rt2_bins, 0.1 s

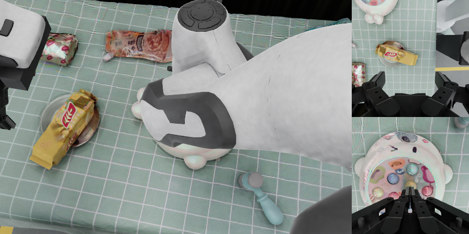R 463 -2 85, 0 -1 -100, -100 -1 0, 2. L 328 258 318, 0 1 -100, -100 -2 0, 85. Camera 115 -31 840, 40 8 -91, 19 -98 0

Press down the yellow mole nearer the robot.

0 128 128 126 128 128 128 255 128 128 128 128 128 128 0
